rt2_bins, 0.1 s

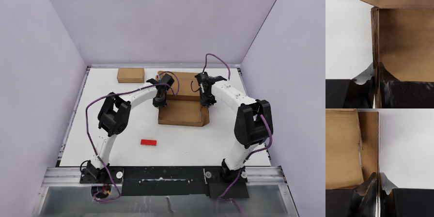R 360 -252 102, 33 -29 -90, -7 -96 28, 2. L 385 22 44, 34 -3 -94, -7 -100 1, 6. Camera -108 13 853, 51 -1 -86, 0 -100 1

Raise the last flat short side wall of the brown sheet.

0 128 130 128 124 128 128 255 128 128 128 128 128 128 255
